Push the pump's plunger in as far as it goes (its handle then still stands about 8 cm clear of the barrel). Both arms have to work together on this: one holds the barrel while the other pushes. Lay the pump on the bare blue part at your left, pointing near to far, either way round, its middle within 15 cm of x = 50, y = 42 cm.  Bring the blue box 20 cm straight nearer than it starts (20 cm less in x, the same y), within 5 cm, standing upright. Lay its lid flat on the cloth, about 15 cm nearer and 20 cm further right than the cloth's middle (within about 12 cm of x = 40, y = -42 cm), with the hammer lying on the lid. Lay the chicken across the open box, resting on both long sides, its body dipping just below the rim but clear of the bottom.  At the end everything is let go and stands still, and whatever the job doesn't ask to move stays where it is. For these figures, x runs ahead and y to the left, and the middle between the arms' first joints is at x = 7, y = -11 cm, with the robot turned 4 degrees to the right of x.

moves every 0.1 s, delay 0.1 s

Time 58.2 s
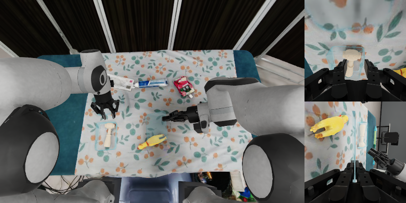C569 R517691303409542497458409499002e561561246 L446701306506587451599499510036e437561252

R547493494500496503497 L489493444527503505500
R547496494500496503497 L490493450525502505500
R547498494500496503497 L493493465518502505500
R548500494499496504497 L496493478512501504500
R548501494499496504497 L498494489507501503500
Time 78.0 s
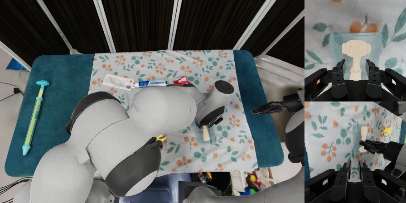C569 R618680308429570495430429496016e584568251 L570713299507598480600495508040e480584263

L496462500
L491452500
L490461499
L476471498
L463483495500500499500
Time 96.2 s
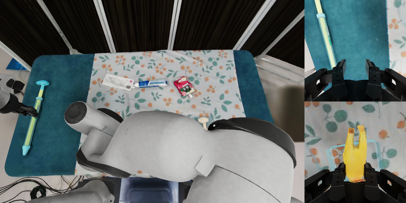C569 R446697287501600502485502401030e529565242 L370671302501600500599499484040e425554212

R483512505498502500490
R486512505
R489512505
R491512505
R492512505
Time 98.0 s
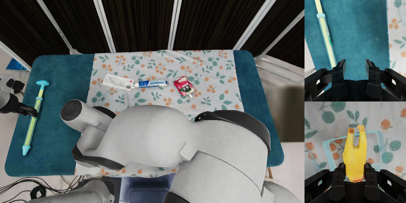C569 R441701288501600500483500401030e525569246 L370671303501600500599499484040e425554213

R504510495
R503512496
R501511497
R499513499
R498515500
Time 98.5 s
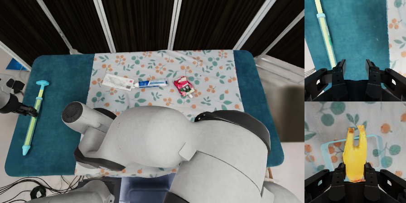C569 R442703287502600500485500401030e525569246 L370671303501600500599499484040e425554213

R497515500
R497514500
R496512499
R496510499
R496509500
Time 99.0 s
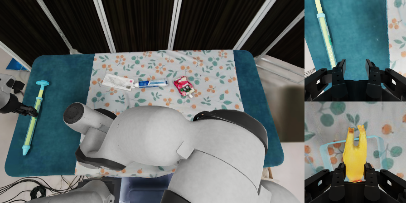C569 R443705287502600500486500401030e525570247 L370671303501600500599499484040e425554213

R497508500
R498506500
R499503500
hold
hold
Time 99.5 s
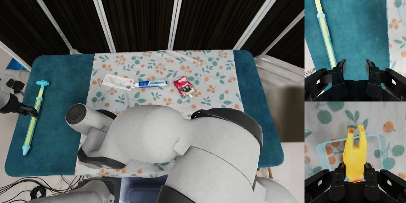C569 R442707287501600500486500401030e524571248 L370671303501600500599499484040e425554213

hold
hold
hold
hold
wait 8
R501499499500499500532
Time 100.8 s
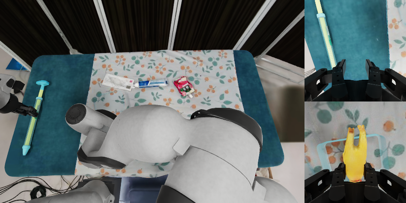C569 R441707287500600500485500401030e524571248 L370671303501600500599499484040e425554213

R501499499500499500532
R501499499500500500532
R501499499500500500524
R501499499500500500511
hold
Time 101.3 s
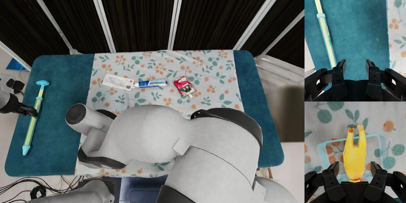C569 R441707287500600500485500401062e524571248 L370671303501600500599499484040e425554213

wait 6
R502489499
R502478499
R503467500
R505459500
R513451504
R521448508
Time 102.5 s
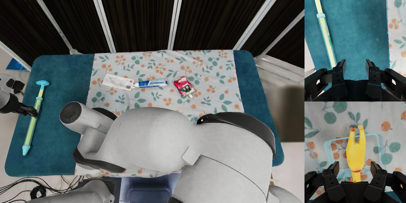C569 R441698288501600502485502401062e527567244 L370671303501600500599499484040e425554213

R530445513
R536443516
R533451513
R528460509
R517476502497499501500
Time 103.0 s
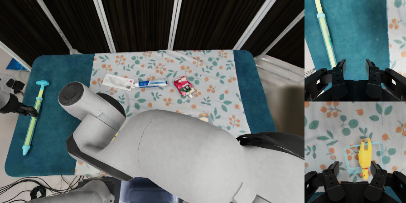C569 R451678295501600502485503401062e536560235 L370671303500600500599499484040e425554213

R508490497497499501500
R502499494496498501500
R499503494496498501500
R498503495496499502500
R497502496496499502500
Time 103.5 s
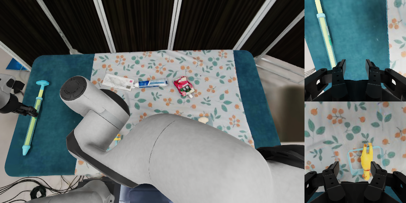C569 R455674295502600503485503401062e539558230 L370671303500600500599499484040e425554213

R498501498497499502500
hold
hold
hold
hold
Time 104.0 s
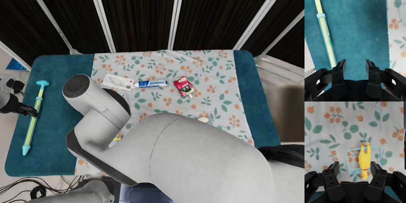C569 R454674295500600500486500401062e539558230 L370671303500600500599499484040e425554213

hold
hold
hold
hold
hold
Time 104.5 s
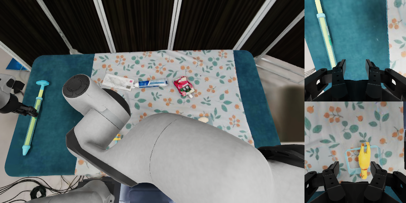C569 R454674295500600500486500401062e539558230 L370671303500600500599499484040e425554213

hold
hold
hold
hold
hold
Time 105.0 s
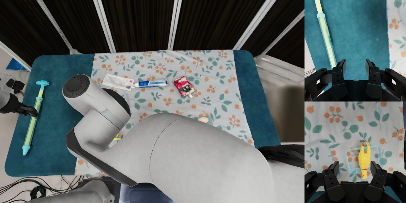C569 R454674295500600500486500401062e539558230 L370671303500600500599499484040e425554213

hold
hold
hold
hold
hold
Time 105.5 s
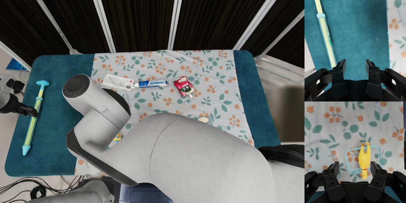C569 R454674295500600500486500401062e539558230 L370671303500600500599499484040e425554213

done
